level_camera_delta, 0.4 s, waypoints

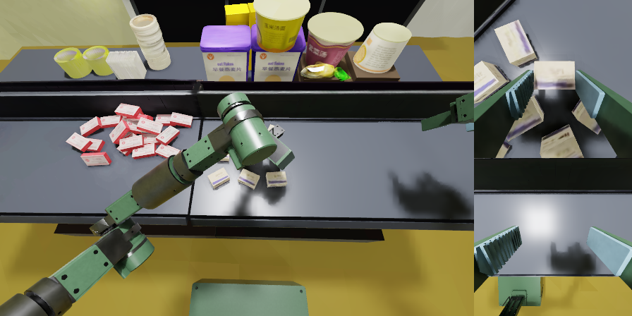R 447 329 248, 1 93 37, 100 0 -3, 86. L 93 475 271, 36 90 25, 64 -4 -77, 52. Base. Head 14 41. Camera 520, -2 89 46, 100 2 0

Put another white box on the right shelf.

R500500500500501501500 L500508500500500500494 B500500500 E498495
